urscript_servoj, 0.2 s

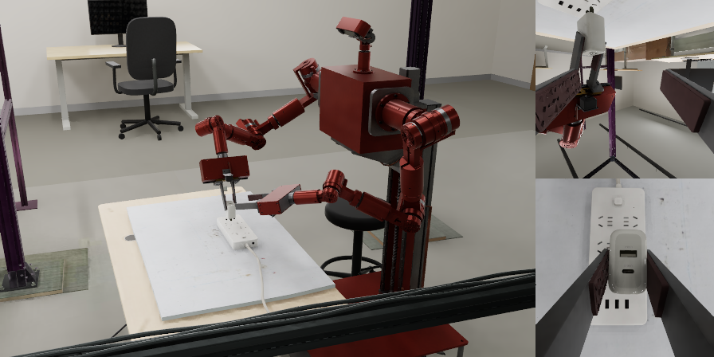R joints 149 -84 -119 -65 60 98 -55, 436 -92 98, 2 53 -85, 100 -2 1, 27. L joints -71 -109 134 -119 1 44 -153, 413 9 149, 66 -71 -25, 73 68 0, 75. Camera 938 1679 870, -32 -88 -34, -94 34 0
servoj([2.5993, -1.4580, -2.0727, -1.1264, 1.0394, 1.7178, -0.9575]) # right
rq_move(181) # right
servoj([-1.2409, -1.8956, 2.3327, -2.0814, 0.0105, 0.7645, -2.6757]) # left
rq_move(51) # left

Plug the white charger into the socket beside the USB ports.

servoj([2.5872, -1.4516, -2.0695, -1.1186, 1.0427, 1.7089, -0.9715]) # right
rq_move(255) # right
rq_move(48) # left
